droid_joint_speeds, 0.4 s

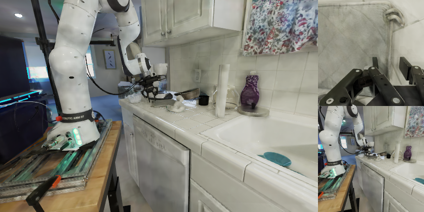R joints 25 23 26 -128 -42 150 -4, 360 432 34, 20 0 -98, -98 1 -20, 41. Camera 270 -620 289, 13 95 -28, 99 -15 -5

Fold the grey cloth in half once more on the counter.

[0.02, 0.06, -0.04, 0.02, -0.06, 0.03, 0.03, 0.53]
